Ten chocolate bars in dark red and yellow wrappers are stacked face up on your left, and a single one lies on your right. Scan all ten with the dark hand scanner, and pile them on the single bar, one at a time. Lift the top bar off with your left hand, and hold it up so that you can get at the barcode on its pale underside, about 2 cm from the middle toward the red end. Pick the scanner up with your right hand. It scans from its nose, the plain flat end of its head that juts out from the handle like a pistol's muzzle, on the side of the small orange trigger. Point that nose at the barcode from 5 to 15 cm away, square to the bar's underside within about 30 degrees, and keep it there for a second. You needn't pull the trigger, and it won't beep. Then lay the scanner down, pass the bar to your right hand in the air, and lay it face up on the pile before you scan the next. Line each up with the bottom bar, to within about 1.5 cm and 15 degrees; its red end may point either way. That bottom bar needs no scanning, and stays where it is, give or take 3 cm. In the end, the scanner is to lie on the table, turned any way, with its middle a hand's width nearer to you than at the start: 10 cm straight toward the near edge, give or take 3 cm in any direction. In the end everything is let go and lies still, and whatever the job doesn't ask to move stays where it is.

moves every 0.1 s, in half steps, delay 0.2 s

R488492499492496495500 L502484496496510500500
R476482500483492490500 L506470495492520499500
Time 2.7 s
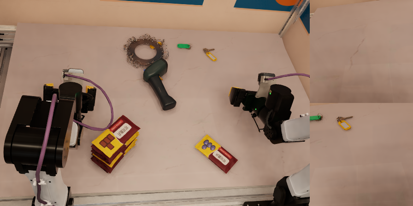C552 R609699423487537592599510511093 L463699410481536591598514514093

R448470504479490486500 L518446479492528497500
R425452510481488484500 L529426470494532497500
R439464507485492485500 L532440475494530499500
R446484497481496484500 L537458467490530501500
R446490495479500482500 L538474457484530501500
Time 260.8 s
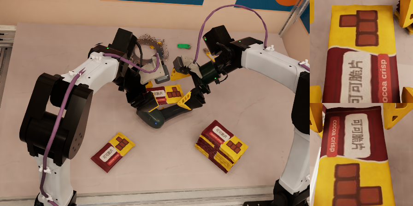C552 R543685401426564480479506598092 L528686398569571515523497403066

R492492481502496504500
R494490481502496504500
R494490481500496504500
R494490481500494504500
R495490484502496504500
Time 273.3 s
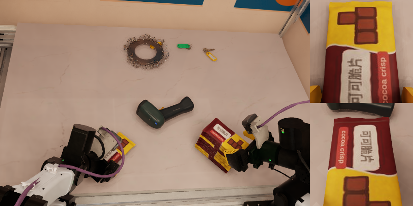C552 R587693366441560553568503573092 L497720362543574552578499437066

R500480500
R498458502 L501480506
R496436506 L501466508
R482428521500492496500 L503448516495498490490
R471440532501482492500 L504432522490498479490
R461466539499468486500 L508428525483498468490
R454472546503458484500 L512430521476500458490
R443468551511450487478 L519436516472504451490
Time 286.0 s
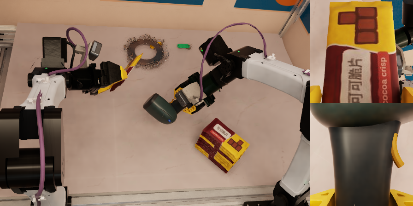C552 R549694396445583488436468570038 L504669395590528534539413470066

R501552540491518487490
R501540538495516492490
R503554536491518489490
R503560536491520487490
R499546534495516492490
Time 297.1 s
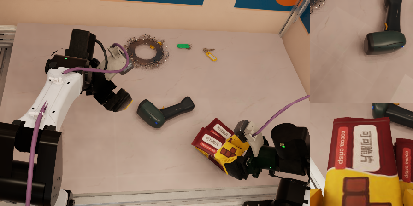C552 R576683353432561541553503585066 L501677394554573542564498423093

R496496502
R496496502
R496496500
R496496500
R498498498
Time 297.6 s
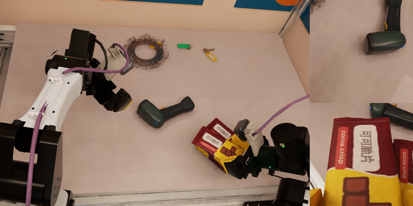C552 R576682353432561542554502584066 L501677394554573542564498423093

hold
R504480502495502494490
R507462507489506485490
R519426516482510478490
R528406521478510474490
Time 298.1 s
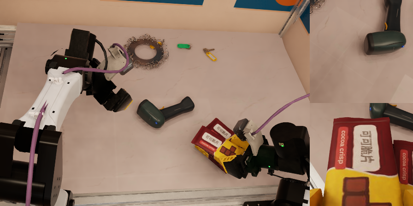C552 R576681354434562542555502584066 L501677394554573542564498423093

R546406524476510472490
R555418517473504468490
R560486507476498474490
R556544499479494482490
R544574482481490486490
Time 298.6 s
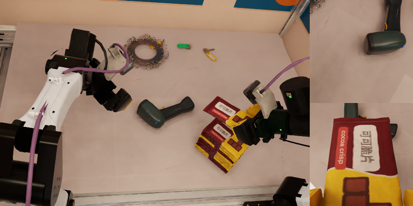C552 R580660366447571546567501574066 L501677394554573542564498423093

R524580472492488497490
R506578474503488510490
R502576480509490517490
R497568494516496521490
R488560503524496528490
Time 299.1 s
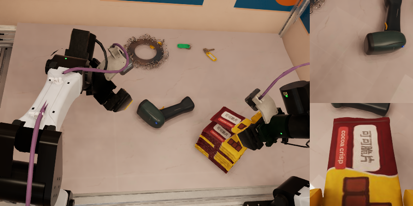C552 R588675366453577542569502573066 L501677394554573542564498423093

R484540503520496524490
R484526503520498524490
R481514506522498526490
R486520501514498521490
R488518497507498515490
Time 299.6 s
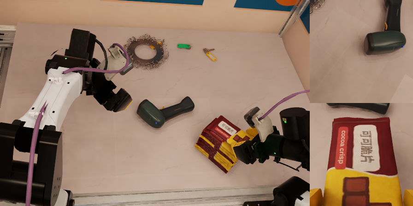C552 R589688366446566552570500572066 L501677394554573542564498423093

R488506497501498510490
R490504495499496508490
R493502493497498506490
R493502491497496506490
R493502491497496506490
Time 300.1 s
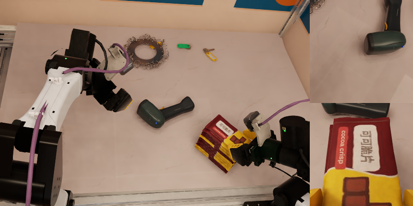C552 R588691367443560556570500571066 L501677394554573542564498423093

R495502492497496506490
R495502492498496504490
R495500494
R498500496
hold
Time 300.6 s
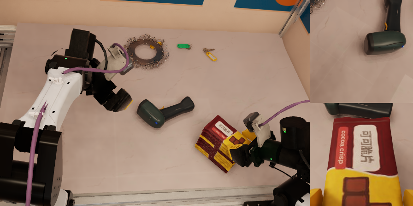C552 R587691367441559555569501572066 L501677394554573542564498423093

R500502498500500500528
R500502498500500500528
R502502500500500500524
R502504500
R502504500
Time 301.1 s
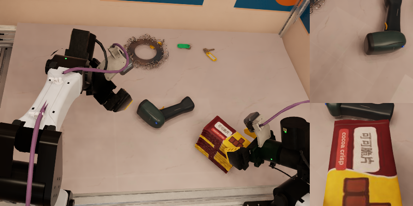C552 R587690366440558555569502573092 L501677394554573542564498423093

R502504500
R502498500491502491500
R502490500483506485500
R504474500476510476500
R508454501472514472500
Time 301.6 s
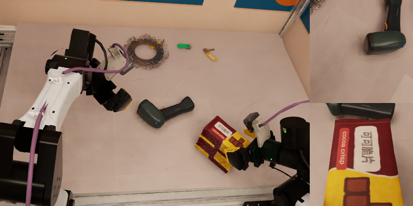C552 R586691366440560553568503573092 L501677394554573542564498423093

R516450501473518468500
R522456500469520463500
R526464496486514479500
R529466494504508496500
R529464490519502510500
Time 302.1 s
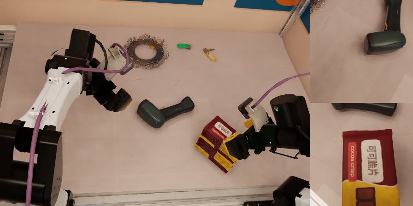C552 R584681367450575544571506570092 L501677394554573542564498423093

R523454494529496519500
R512460495525492514500
R500460498521488514500
R492472499515488509500
R492480501512490505500
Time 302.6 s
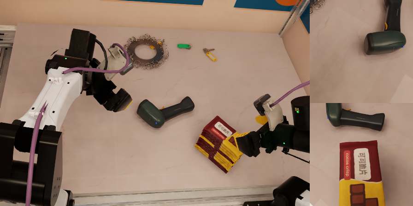C552 R588672366445564554572504569092 L501677394554573542564498423093

R492486499508492503500
R496492502504494500500
R498494502
R498494502
R498494502
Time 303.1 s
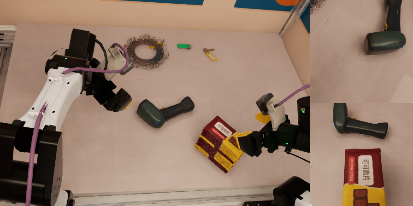C552 R587670366441560554569504572092 L501677394554573542564498423093

R498494502
R498496502
R500496502
hold
hold
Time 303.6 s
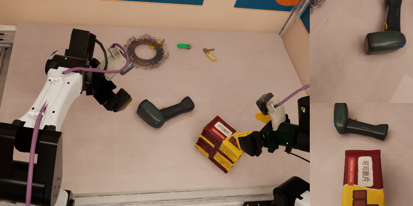C552 R587670366440559554568503573092 L501677394554573542564498423093

hold
hold
hold
hold
hold
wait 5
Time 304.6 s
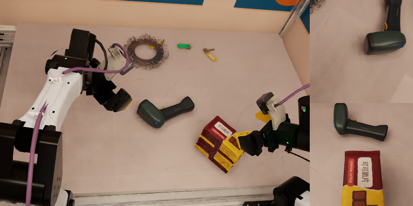C552 R587669366440559554568503573092 L501677394554573542564498423093

done
